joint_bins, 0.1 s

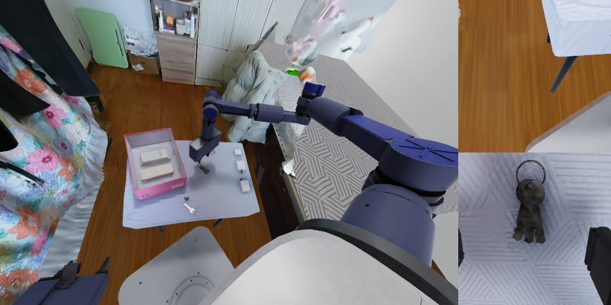R joints -7 53 14 -91 68 87 40, 497 -325 98, -5 -1 -100, 20 -98 0, 50. L joints 73 77 -32 -125 16 75 -27, 346 160 117, 54 -34 -77, -53 -85 1, 82. Base. Head -40 62. Camera 205 -47 745, 31 -51 -80, -59 -76 25

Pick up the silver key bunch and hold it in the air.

127 129 128 132 128 128 125 157 128 128 128 128 128 128 128 255 128 128 128 128 128
